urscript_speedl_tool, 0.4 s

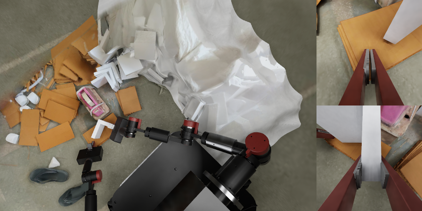R -275 1302 53, -47 86 18, 35 0 94, 20. L -424 1394 -53, -11 79 60, 98 0 18, 2. Camera 1433, 0 99 14, 100 0 0

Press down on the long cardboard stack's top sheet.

speedl(in_tool([0.000, 0.000, 0.000, 0.00, 0.00, 0.00]), a=5) # right
rq_move(224) # right
speedl(in_tool([-0.008, -0.001, 0.008, 0.00, 0.00, 0.00]), a=5) # left
rq_move(253) # left
